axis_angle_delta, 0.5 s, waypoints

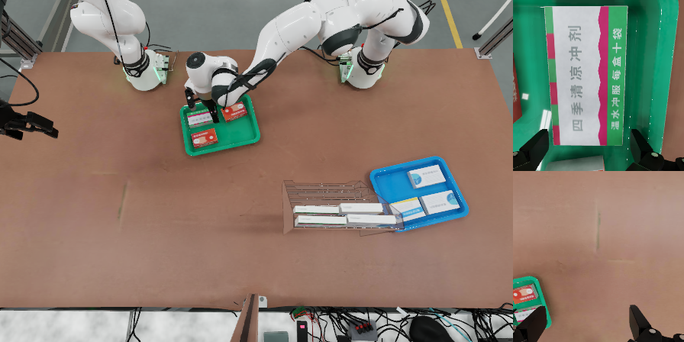R 533 -553 452, -8 1 -100, 4 -100 -1, 89. L 197 -178 17, -3 2 -100, -96 -26 2, 88. Camera 848 28 1052, -34 -1 -94, 0 100 -1

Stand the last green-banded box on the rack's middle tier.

left position: 0.4 -0.5 -0.2; rotation: -0.69 -0.69 -0.22 2.5; gripper: 8.8
